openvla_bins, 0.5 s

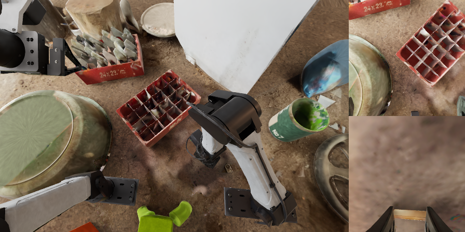R 150 212 748, 5 40 92, 76 58 -29, 31. L -269 -115 337, 7 -7 99, 100 6 -7, 98. Camera 789, -4 -39 -92

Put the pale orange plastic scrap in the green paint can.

158 106 93 135 135 125 67 128 128 128 128 128 128 255
